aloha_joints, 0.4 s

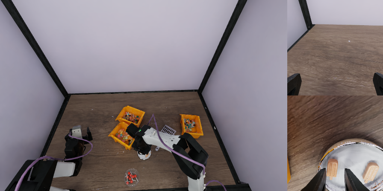R joints 46 110 75 -50 0 74, 246 -43 24, 3 5 -100, -47 -88 -6, 22. L joints -4 89 13 62 -15 -2, 361 330 97, 95 20 -23, 20 -98 -5, 87. Camera -55 -30 873, 66 -5 -75, -5 -100 1
[-0.073, 1.550, 0.220, 1.087, -0.270, -0.032, 1.00, 0.808, 1.923, 1.300, -0.874, -0.007, 1.293, 0.25]

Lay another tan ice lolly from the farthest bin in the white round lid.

[-0.073, 1.550, 0.220, 1.087, -0.270, -0.032, 1.00, 0.806, 1.863, 1.487, -1.122, -0.001, 1.291, 0.24]
